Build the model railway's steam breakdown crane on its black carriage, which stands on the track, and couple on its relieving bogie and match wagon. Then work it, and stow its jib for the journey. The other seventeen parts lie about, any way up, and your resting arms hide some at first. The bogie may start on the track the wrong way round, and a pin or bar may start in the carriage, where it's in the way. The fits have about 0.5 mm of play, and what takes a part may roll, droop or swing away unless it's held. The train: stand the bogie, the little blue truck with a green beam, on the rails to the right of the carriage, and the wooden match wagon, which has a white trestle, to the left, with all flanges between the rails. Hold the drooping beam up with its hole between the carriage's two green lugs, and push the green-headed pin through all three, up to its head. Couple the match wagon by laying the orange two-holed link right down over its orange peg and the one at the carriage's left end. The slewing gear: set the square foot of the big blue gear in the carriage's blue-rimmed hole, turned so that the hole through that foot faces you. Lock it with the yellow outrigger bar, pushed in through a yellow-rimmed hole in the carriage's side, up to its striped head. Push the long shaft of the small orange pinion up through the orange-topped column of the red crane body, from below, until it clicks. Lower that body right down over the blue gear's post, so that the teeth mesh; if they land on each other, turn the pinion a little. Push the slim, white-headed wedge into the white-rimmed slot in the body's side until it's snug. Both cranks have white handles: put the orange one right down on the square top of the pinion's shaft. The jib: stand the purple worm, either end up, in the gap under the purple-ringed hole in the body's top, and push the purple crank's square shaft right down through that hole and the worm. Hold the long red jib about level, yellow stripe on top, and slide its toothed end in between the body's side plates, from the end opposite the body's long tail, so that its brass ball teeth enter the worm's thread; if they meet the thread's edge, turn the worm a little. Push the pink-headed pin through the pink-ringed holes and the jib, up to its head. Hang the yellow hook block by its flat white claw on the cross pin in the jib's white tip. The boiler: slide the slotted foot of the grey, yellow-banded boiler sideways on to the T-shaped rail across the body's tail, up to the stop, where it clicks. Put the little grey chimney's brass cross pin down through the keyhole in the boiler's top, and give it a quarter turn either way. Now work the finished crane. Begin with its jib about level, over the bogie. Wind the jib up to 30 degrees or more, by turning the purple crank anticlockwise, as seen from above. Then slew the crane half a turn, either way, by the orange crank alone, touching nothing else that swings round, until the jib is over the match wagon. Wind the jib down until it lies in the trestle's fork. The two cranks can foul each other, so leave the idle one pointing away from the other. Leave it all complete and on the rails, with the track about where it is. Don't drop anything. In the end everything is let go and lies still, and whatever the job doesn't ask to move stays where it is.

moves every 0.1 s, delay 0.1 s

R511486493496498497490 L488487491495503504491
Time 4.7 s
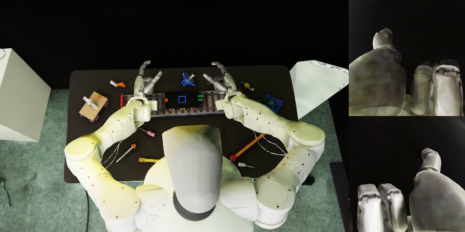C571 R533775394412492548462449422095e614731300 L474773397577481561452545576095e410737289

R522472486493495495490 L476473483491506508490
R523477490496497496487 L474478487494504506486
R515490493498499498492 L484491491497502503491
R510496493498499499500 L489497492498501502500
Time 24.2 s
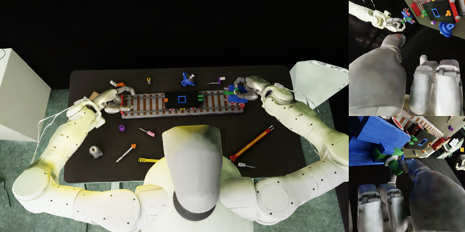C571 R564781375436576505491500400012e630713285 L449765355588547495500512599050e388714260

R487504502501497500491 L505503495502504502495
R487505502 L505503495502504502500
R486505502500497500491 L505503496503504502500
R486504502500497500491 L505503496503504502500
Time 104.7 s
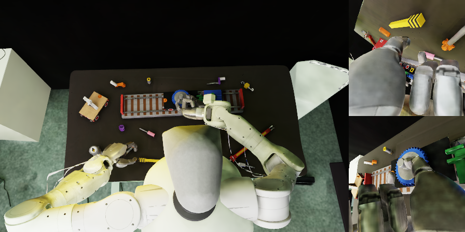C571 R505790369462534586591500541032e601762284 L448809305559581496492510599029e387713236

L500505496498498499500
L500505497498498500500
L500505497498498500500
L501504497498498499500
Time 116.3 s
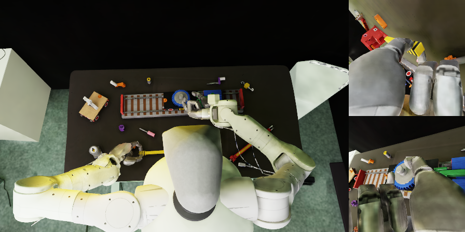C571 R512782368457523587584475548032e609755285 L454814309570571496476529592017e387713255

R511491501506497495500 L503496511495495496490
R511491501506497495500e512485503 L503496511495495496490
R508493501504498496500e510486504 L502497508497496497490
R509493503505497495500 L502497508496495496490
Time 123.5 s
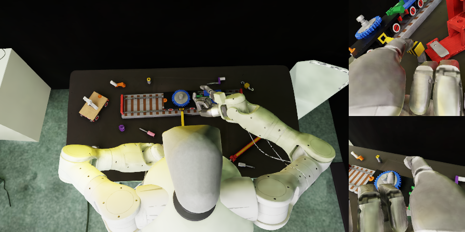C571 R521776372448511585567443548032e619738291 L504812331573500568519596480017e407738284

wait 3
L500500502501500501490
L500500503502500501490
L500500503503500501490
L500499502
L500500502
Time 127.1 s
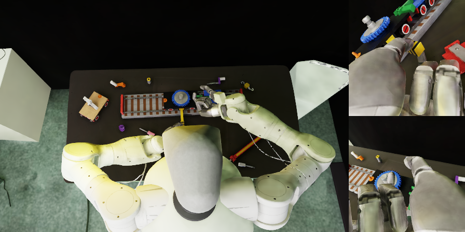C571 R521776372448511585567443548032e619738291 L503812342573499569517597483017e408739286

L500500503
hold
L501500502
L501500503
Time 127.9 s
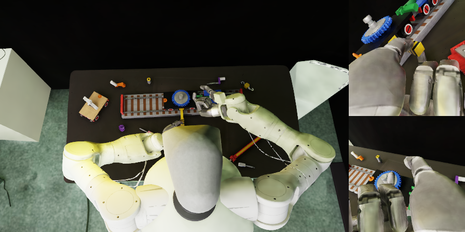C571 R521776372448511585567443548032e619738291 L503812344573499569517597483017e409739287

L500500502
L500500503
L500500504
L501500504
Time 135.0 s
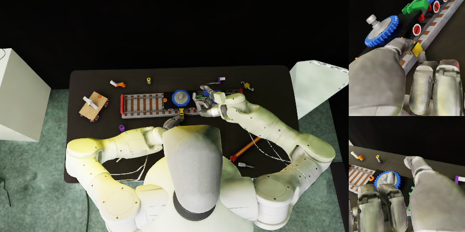C571 R521776372448511585567443548032e619738291 L503812352572500570515598485017e412739290

L501501504501498501490
L500500503
hold
hold
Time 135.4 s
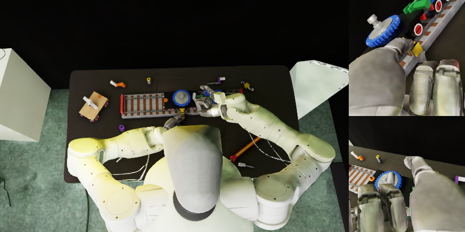C571 R521776372448511585567443548032e619738291 L504812353571499571515598486017e413739290

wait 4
L499500501
L500500502
L500500503
L500500503
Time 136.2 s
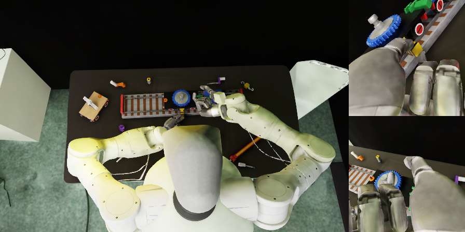C571 R521776372448511585567443548032e619738291 L503812354570499571515598486017e413739290

L501500503
L501500502
L501500502
L501500502
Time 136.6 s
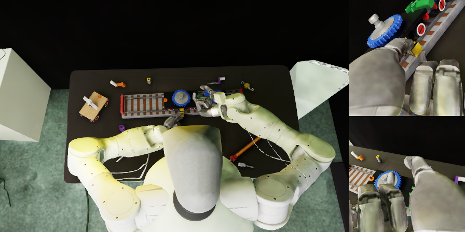C571 R521776372448511585567443548032e619738291 L503812355570500571515598486017e413739291

L501500502
L501500503
hold
hold
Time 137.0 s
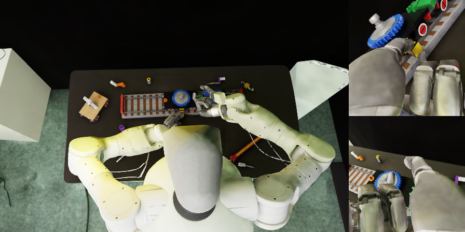C571 R521776372448511585567443548032e619738291 L503812356570500571515598486017e413739291

hold
hold
L501501498
L502501498
L502501499
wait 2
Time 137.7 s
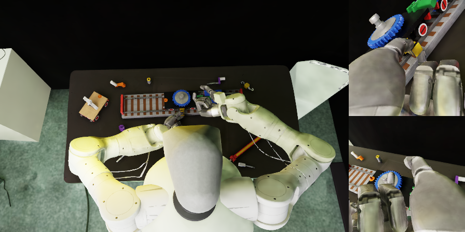C571 R521776372448511585567443548032e619738291 L504812356570499571515598486016e414739291

hold
hold
L500500497
L500499495
L500499494
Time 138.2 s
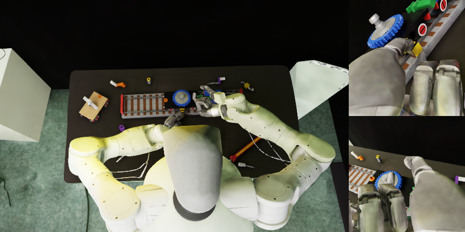C571 R521776372448511585567443548032e619738291 L504812355570499571515598486016e413739291

L500498496
L500498497
L500498497
L499498497
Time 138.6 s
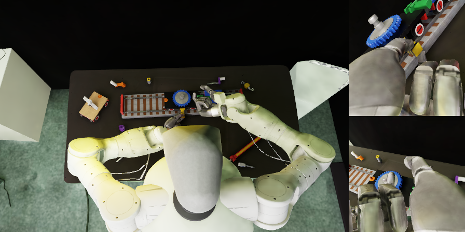C571 R521776372448511585567443548032e619738291 L504811353570500571515598485016e413739290

L499497497
L500497498
L501497498
L501497497
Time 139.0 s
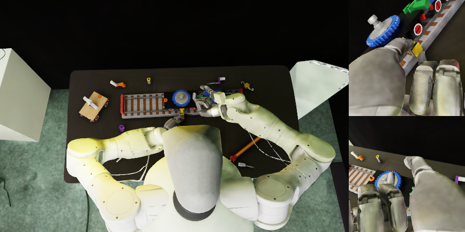C571 R521776372448511585567443548032e619738291 L503811352570500571514598485016e412739290

L501497497
L501497497
L501496497
L501497499
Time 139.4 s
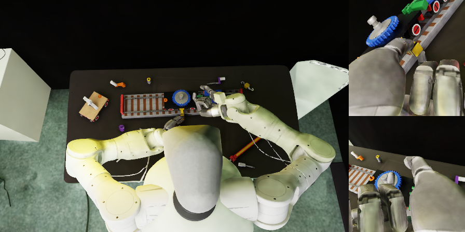C571 R521776372448511585567443548032e619738291 L503811350570500571514598485016e412739289

L501498500
L501498501
L501498501
L501498501
L501498501
L501498501
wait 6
L500501500
L499503499
L499503499
L499504499
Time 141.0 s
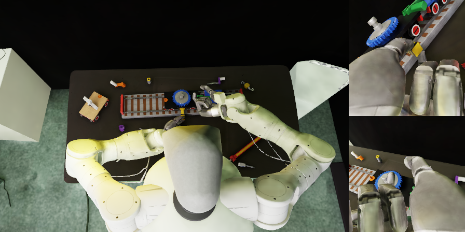C571 R521776372448511585567443548032e619738291 L504810350570499571515598486016e412739289

L499505499
L499504499
L499503499
L499502499
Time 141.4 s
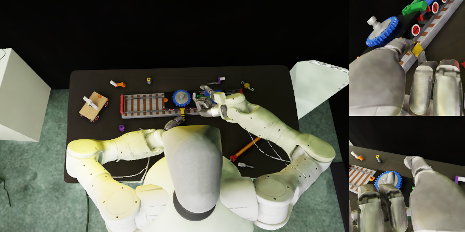C571 R521776372448511585567443548033e619738291 L504811350570499571515598486016e412739289

L499502499
L499502499
L499502499
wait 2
L500501501
L500501503
L500500503
L500500503
L500500504
L500500502
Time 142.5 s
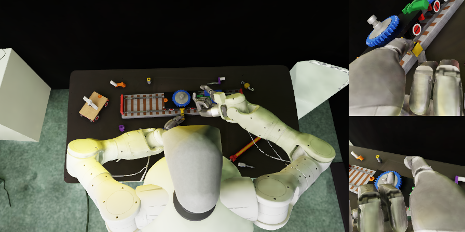C571 R521776372448511585567443548033e619738291 L504811352570499571515598486016e412739290

L500500502
L500500503
L500500504
L500500504
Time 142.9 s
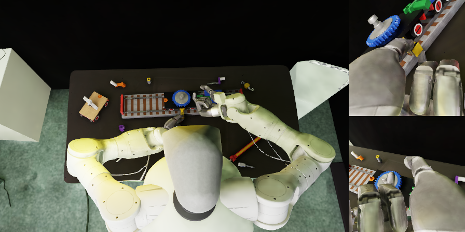C571 R521776372448511585567443548033e619738291 L503811353570499571515598486016e412739290

L501500504
L501500502
L500500502
L500500503
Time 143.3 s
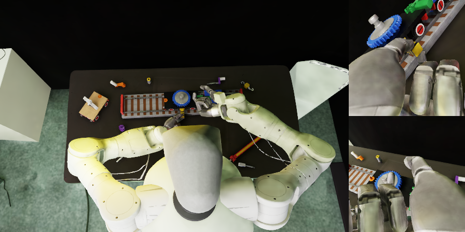C571 R521776372448511585567443548033e619738291 L503812354570499571515598486016e413739291

L500500504
L501500503
L501500503
L500500503
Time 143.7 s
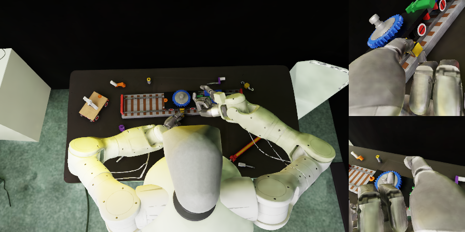C571 R521776372448511585567443548033e619738291 L503812355570499571515598486016e413739291

L500500503
L500500503
L500500503
L501500503
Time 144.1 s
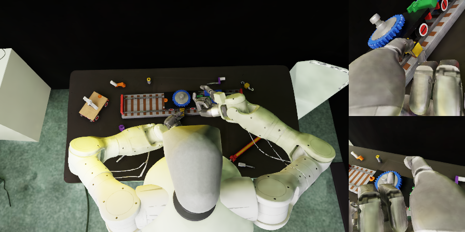C571 R521776372448511585567443548033e619738291 L503812357570499571515598486016e414739291

L500500502
L500500500
hold
hold
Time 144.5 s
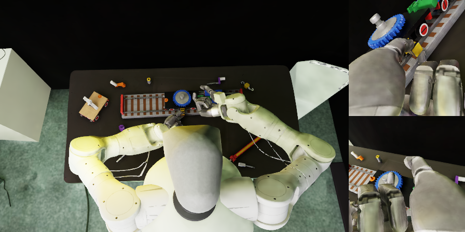C571 R521776372448511585567443548033e619738291 L504812357570499571515598486016e414739292

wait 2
L500500501500500500514
hold
L500500500500500500496
L500500499500500500488
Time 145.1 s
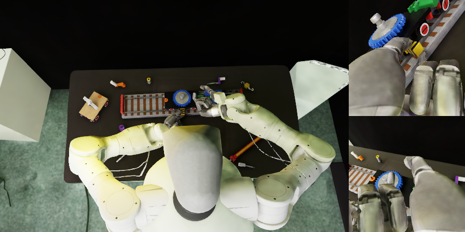C571 R521776372448511585567443548033e619738291 L504811357570499571515598486019e414739292

L500500500500500500495
hold
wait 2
L500499498500500500514
L500498497500500500514
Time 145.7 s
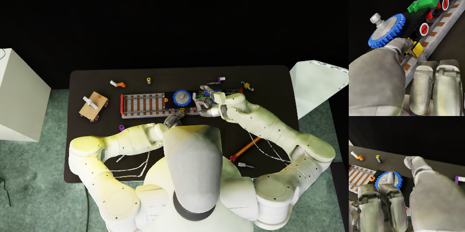C571 R521776372448511585567443548033e619738291 L504811357570499571515598486019e414739291

L500499498500500500507
L500500499500500500506
L500500498500500500506
hold
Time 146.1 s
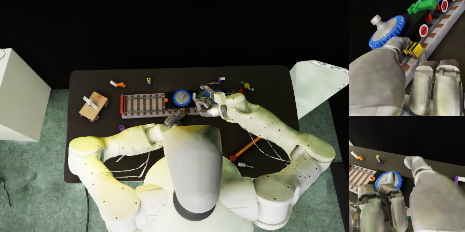C571 R521776372448511585567443548033e619738291 L504811356570499571515598486030e413739291

hold
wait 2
L497500499
L495500498
L494500498
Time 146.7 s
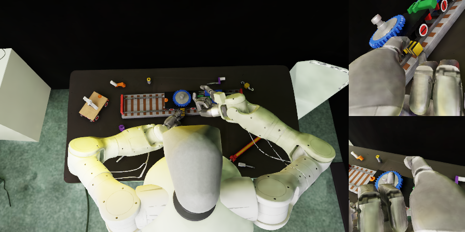C571 R521776372448511585567443548033e619738291 L503811355570499571515598486030e413739291

L495500498
L496500498
L496500498
L497500498
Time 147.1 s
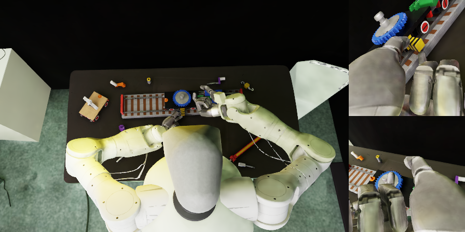C571 R521776372448511585567443548033e619738291 L501811355570499571515598486030e411738290

L497500498
L497500499
L497500499
L497500498
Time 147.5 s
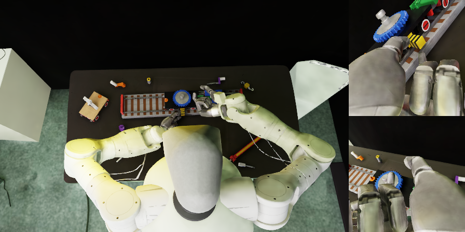C571 R521776372448511585567443548033e619738291 L499811354570499571515598486030e410738289

L497500498
L497500498
L497500498
L497500499
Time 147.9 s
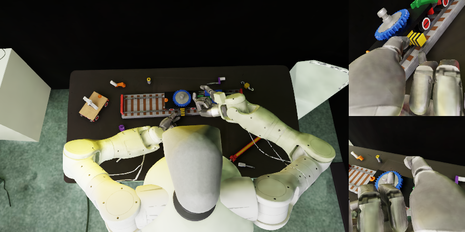C571 R521776372448511585567443548033e619738291 L498811353570499571515598486030e409737288

L497500499
L498500499
hold
hold
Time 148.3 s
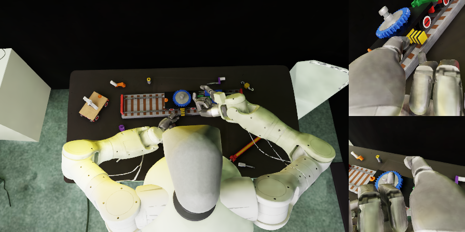C571 R521776372448511585567443548033e619738291 L497811353570499571515598486030e409737288

hold
hold
L501500496500500500480
L501500492500500500480
L500501495500500500492
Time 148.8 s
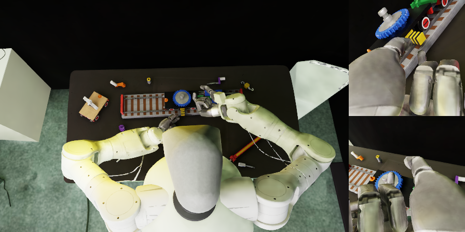C571 R521776372448511585567443548033e619738291 L498811351570499571515598486011e409737288

L502501498500500500491
L505501500500500501489
L506501500
L505501500
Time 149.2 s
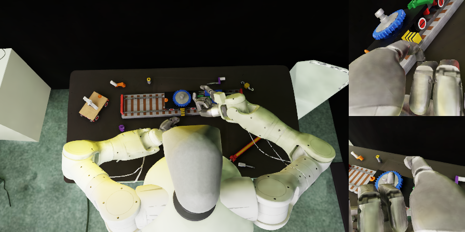C571 R521776372448511585567443548033e619738291 L499811351571500571515598486000e409738288

L504501501
L504501502
L504501502
L504501502
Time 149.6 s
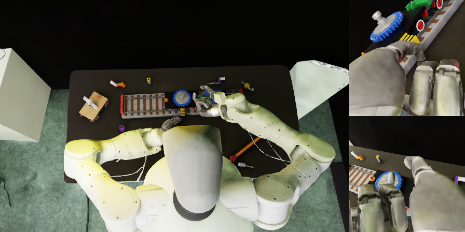C571 R521776372448511585567443548033e619738291 L501811351571500571515598486000e411738289

L503501502
L503501501
L503501501
L503501502500499500500
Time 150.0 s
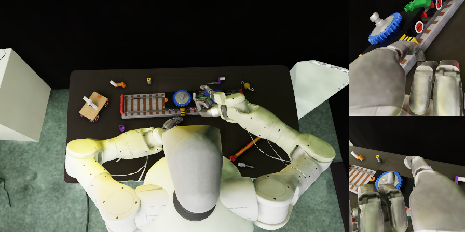C571 R521776372448511585567443548033e619738291 L502812352571500571515598486000e412739289

L503501502
L503501502
L503501502
L503501502
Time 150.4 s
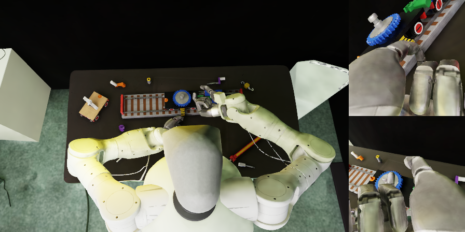C571 R521776372448511585567443548033e619738291 L504812353570499571515598486000e413740290

L503501501
hold
hold
hold
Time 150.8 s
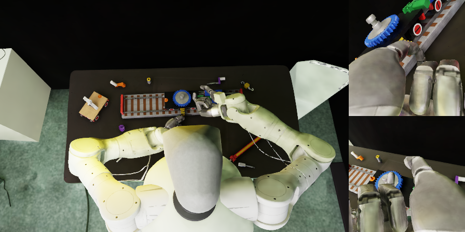C571 R521776372448511585567443548033e619738291 L504812353570500572515598486000e414740291

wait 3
L500500501
L500500502
L500500503
L500500503500499500500
L501500502
L500500502
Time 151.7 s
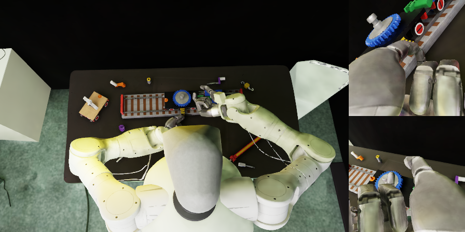C571 R521776372448511585567443548033e619738291 L505812354569500572515598486000e414740291

L500500503
L500500503
L501500502
L500500502
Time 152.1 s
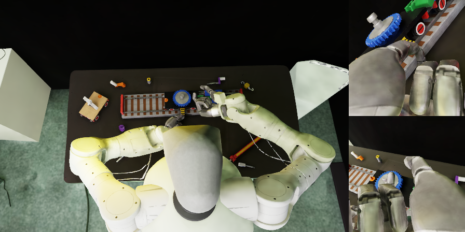C571 R521776372448511585567443548033e619738291 L504813355569500572515598486000e414740291

L500499503
L500500500
hold
hold
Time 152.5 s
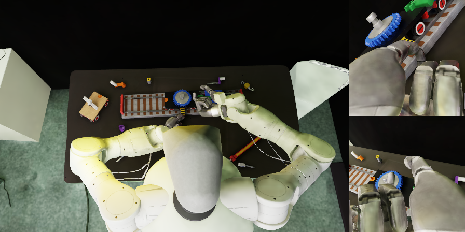C571 R521776372448511585567443548033e619738291 L505813355569500572515598486000e414740291

hold
hold
L500499499
L500498497
L500498495
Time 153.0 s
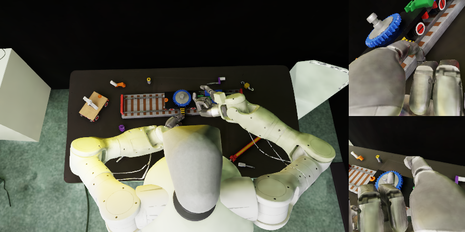C571 R521776372448511585567443548033e619738291 L505812355569499572515598487000e414740291

L500499495
L500500496
L500499496
L500499496
